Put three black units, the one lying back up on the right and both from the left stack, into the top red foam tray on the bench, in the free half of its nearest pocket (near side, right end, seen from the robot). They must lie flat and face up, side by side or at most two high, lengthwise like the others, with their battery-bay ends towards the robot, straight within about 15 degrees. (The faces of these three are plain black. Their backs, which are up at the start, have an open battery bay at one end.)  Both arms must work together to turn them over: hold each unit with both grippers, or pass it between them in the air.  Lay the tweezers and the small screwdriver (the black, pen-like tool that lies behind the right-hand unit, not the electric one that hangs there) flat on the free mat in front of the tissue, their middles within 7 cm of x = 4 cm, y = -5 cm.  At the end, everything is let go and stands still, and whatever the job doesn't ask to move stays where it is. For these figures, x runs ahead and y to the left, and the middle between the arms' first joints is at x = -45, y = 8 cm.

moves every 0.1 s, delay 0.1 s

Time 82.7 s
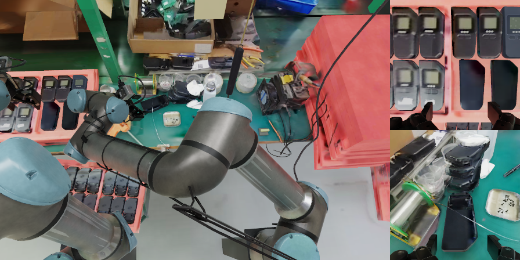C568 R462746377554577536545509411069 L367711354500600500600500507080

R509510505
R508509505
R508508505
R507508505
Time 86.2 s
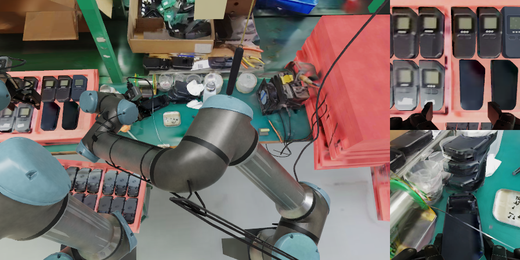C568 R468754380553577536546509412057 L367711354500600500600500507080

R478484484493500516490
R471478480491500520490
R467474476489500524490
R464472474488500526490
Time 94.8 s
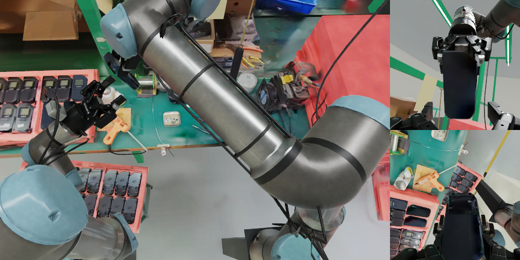C568 R459643350462586467542484411057 L460655347578466553548477415073

L518479515
L518480514
L513485509501500501460
L509489505501500501460
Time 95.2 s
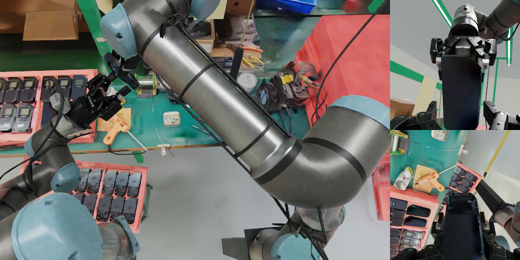C568 R459643350462586467542484411057 L464651351578466553548477415070

L505493502501500501460
L503495501
L502497500501500500460
L501497500501500500460
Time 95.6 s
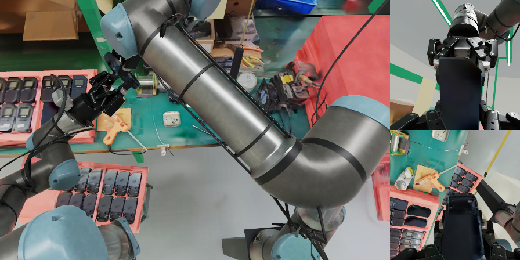C568 R459643350462586467542485410057 L465650351578466553548478415053

L501497500501500500460
L501497500501500500460
L500497500
L500498499
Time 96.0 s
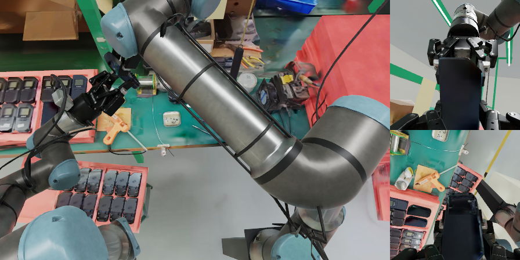C568 R459643350462586467542485410057 L465650351578466553548478415053

L500498499
L500498499
R500501499499500500515 L500498499
R500501499499500500515 L500498499
R501498501499500500515
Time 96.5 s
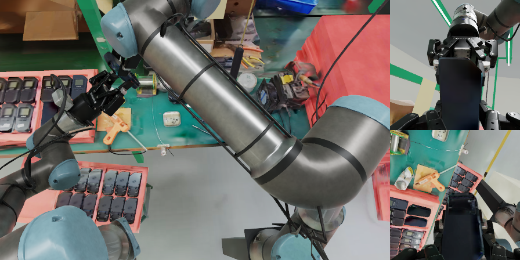C568 R459642350462586467542485410057 L465650351578466553548478415053

R503496503499500500515
R507488507500500499515
R511481512
R514475515
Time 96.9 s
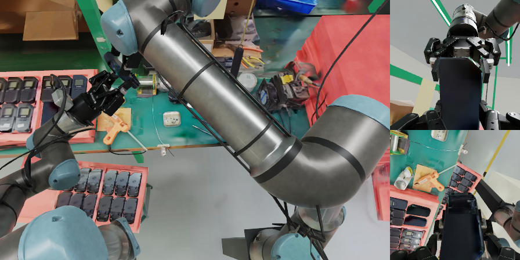C568 R460641351462586467542484411072 L465649351578466553548478415053

R516472518
R514475516
R512479514
R508487509
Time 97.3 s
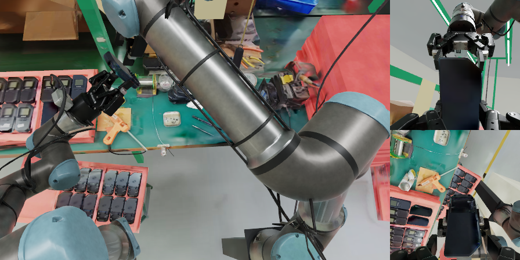C568 R464634354462586467542484411072 L465649351578466552548478415053

R505492506
R503496503
R502499502
hold
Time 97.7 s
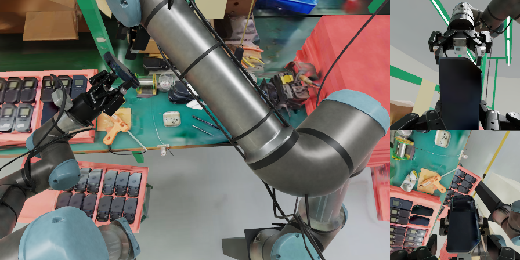C568 R465632355462586467542484411072 L465649351578466552548478415053

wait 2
L501502501499500500490
L502506503497501502490
L504512505494502504490
L506520508491504506490
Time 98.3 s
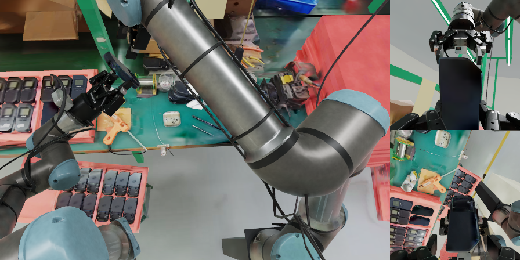C568 R465632356462587467542484411072 L465651351579468553548477415053

L508528510487505509490
L508538512483506511490
L507548514478507514490
L505556515474507516490
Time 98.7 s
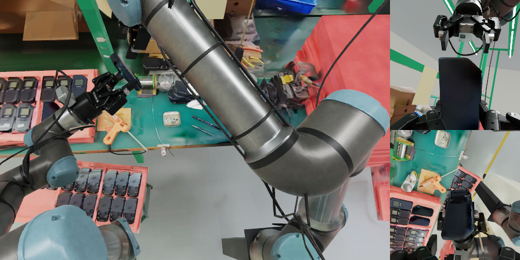C568 R465632356462587467542484411072 L467657354583479552546472416053

L502564516471507519490
L496571515468506521490
L490577513466505523490
L481581511463503524490
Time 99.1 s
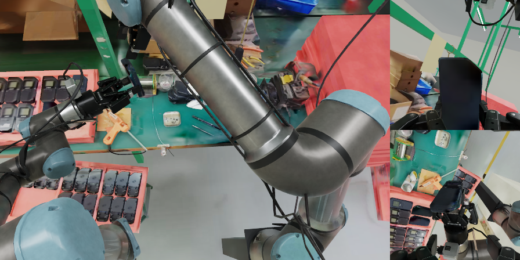C568 R465632356462587467542484411072 L468672357587505549547459422053

L473584509462501526490
L463585506461498528490
L453584504461496529490
L444581501461493530490
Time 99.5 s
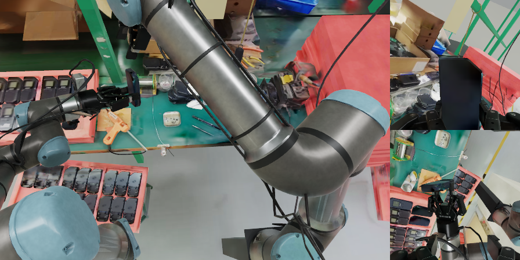C568 R465632356462587467542484411072 L461693359582539541557448436053

L435576499462490531490
L427570496463488532490
L420563494465486533490
L415555493467485533490
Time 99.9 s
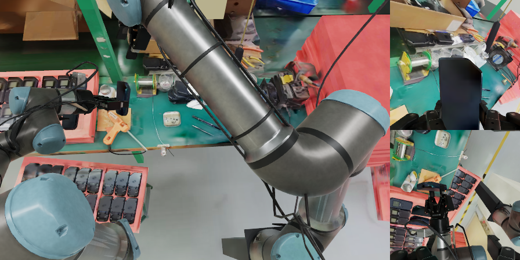C568 R465632356462587467542484411072 L446711359565570530575449458053

L413546492469483533490
L412537491472483533490
L413529491475482532490
L416521491478483530490
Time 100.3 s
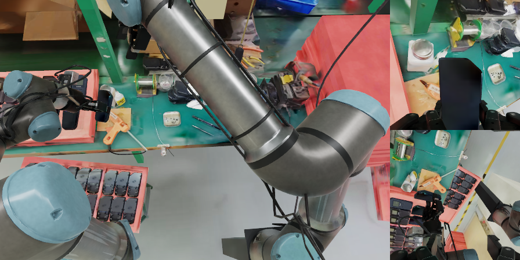C568 R465632356462587467542484411072 L425722357539591517591465480053

L421514492482484528490
L427508492484485526490
L436503493487487523490
L445501494490488520490
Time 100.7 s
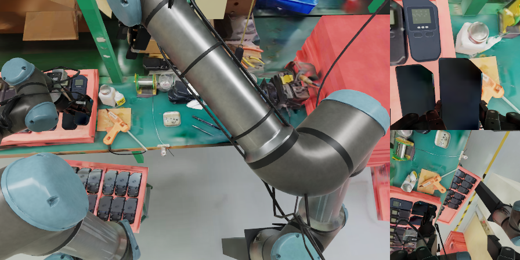C568 R465632356462587467542484411072 L404725355513599505599487498053

L456499496492491516490
L469499497494493512490
L480499499496496507490
L489500499498497504490
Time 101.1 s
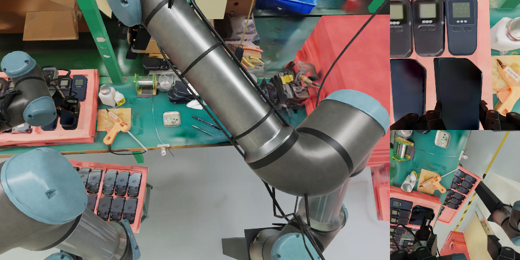C568 R465632356462587467542484411072 L396725355502600501600498504053

L495500500
L498501500
hold
hold
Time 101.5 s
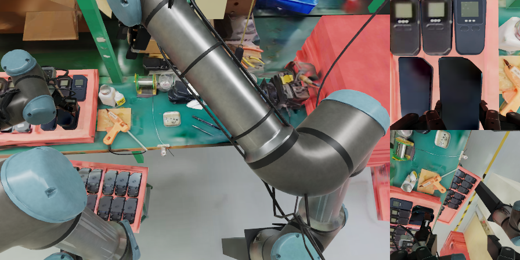C568 R465632356462587467542484411072 L395724354500600500600500506053

L499507502
L499513503500499500490
L500514503
L500515503
L501514502
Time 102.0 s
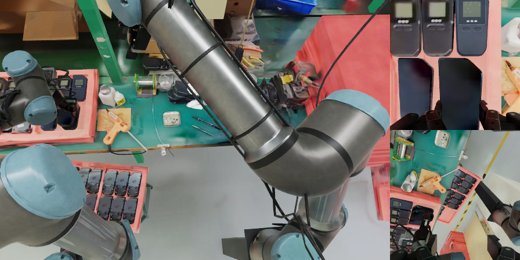C568 R465632356462587467542484411072 L395727355500600500600500507053

L501512501
L501511500
L501509500
L500507500
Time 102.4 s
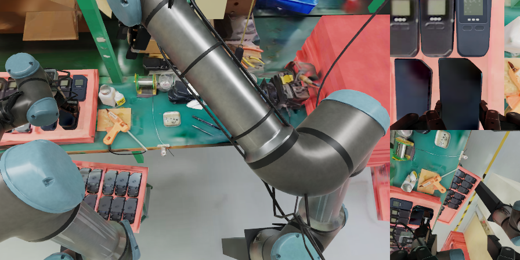C568 R465632356462587467542484411072 L395729356500600500600500507053

L500505500
L500504500
L501503500499500500514
L501502500499500500511
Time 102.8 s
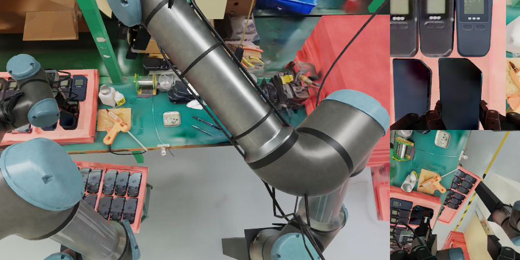C568 R465632356462587467542484411072 L395730356500600500600500507053

L501497499499500500511
L500491500500500500511
L498477496500500500527
L496462493500500500515
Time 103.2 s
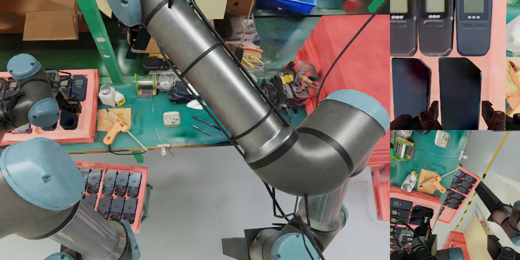C568 R465632356462587467542484411072 L395730355500600499600500507063

L491445484500500500516
L488433476500500500516
L484426469500500500505
L483423465
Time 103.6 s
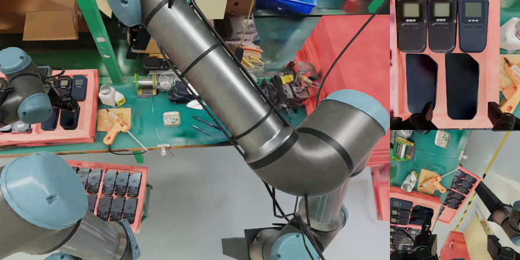C568 R465632356462587467542484411072 L393717351500600499600500507080

L485433468
L487445473
L491462481
L494476488
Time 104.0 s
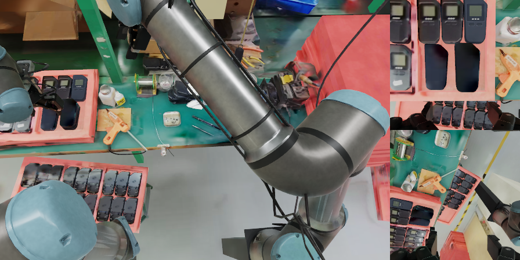C568 R465632356462587467542484411072 L389702344501600499600500507080

L497487494
L498493497
L499496499
L500497500
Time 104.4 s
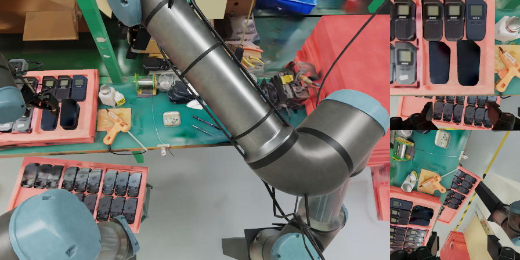C568 R465632356462587467542484411072 L388699342501600499600500507080

L500498500
L500498500
hold
hold
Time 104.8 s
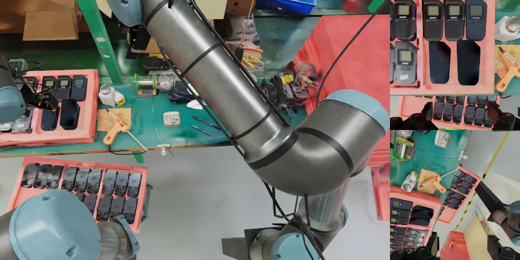C568 R465632356462587467542484411072 L388699342501600499600500507080

hold
hold
hold
hold
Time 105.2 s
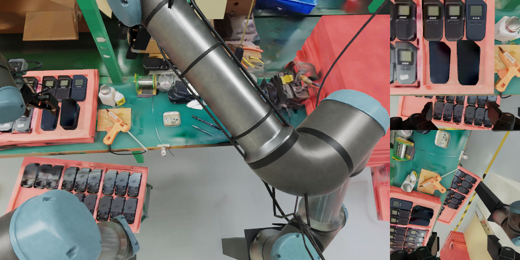C568 R465632356462587467542484411072 L388698342500600499600500507080

hold
hold
hold
hold
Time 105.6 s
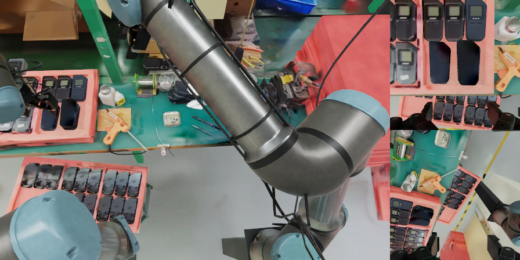C568 R465632356462587467542484411072 L388698342500600500600500507080

done
